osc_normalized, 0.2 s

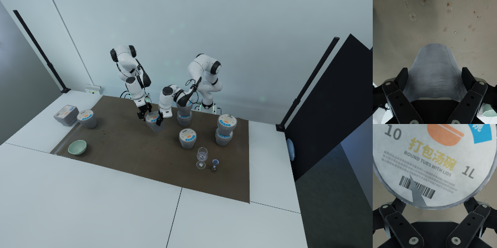R 524 -9 207, 3 22 -97, 98 -18 -1, 88. L 546 114 211, -7 -26 -96, 98 -18 -2, 88. Camera 1379 522 1171, -66 -16 -74, -24 97 0

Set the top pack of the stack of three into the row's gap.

[0.063, -0.063, -0.151, 0.010, 0.005, 0.016, -1.00, 0.059, -0.057, -0.149, -0.008, 0.005, 0.016, -1.00]
